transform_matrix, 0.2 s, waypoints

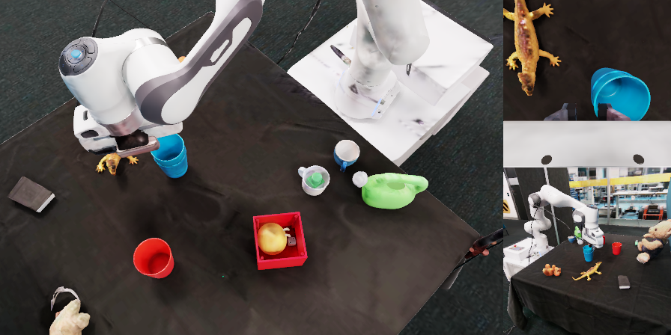R 637 -151 139, -8 4 -100, -86 50 9, 24. Camera 739 318 851, -30 -33 -89, -74 67 0
matrix: -0.500 -0.863 -0.076 0.637 -0.866 0.498 0.040 -0.151 0.003 0.086 -0.996 0.139; gripper: 0.024

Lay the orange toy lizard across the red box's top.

matrix: -0.476 -0.878 -0.049 0.648 -0.880 0.475 0.029 -0.198 -0.003 0.057 -0.998 0.157; gripper: 0.041
